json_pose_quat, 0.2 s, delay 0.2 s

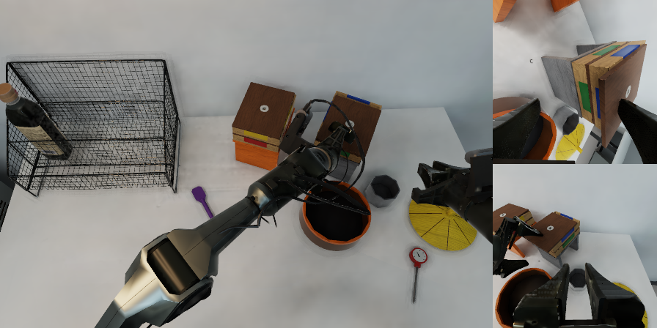R 312 -338 246, 84 9 -53, 11 -99 0, 21. L 412 -193 143, 54 -46 -71, 52 -49 70, 100. Camera 25 15 792, 50 -3 -87, -5 -100 0
{"right": {"position": [0.312, -0.338, 0.246], "rotation": [0.025, -0.874, -0.048, -0.484], "gripper": 0.021}, "left": {"position": [0.412, -0.193, 0.143], "rotation": [0.342, 0.846, 0.374, 0.165], "gripper": 0.100}}

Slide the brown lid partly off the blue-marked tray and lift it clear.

{"right": {"position": [0.312, -0.339, 0.246]}, "left": {"position": [0.411, -0.193, 0.154], "rotation": [0.345, 0.844, 0.377, 0.164]}}
